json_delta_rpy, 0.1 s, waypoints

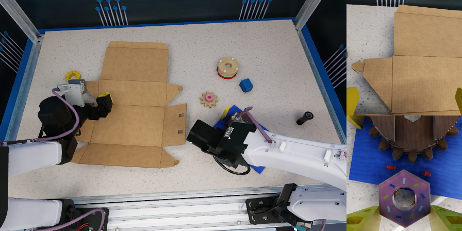R 187 -160 39, 34 -21 -91, -60 -80 -4, 45. L 378 262 82, 90 -23 -37, -19 -97 14, 93. Camera -1 6 696, 42 -1 -91, -5 -100 -1

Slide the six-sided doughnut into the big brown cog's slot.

{"right": {"position": {"x": -0.4, "y": -9.0, "z": 1.1}, "rotation": {"roll": -1.7, "pitch": 0.6, "yaw": -0.1}, "grip": 0.43}, "left": {"position": {"x": 0.0, "y": -0.1, "z": 0.2}}}
